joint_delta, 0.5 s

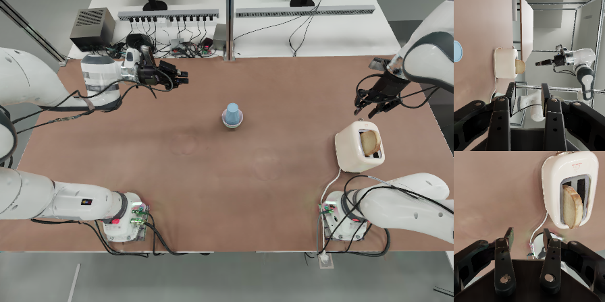R joints 21 -34 -17 -140 -6 95 27, 321 -506 337, -22 2 -97, -27 -96 4, 44. L joints -6 0 -5 -133 -92 103 43, 477 192 369, 1 -99 -12, 1 -12 99, 29. Camera -52 19 932, 35 1 -94, 0 -100 -1

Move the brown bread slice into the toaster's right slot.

R464427439444439481374499 L500500500500500500500501
